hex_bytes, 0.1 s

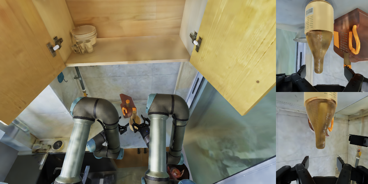R -28 858 537, -44 5 90, -90 0 -44, 68. L -130 911 551, 67 16 73, -73 0 68, 88. Camera 1123, -2 73 69, 100 3 0

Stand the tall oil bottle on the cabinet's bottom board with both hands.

82E7F68087FB7EA8013A98247F48278167F5808003
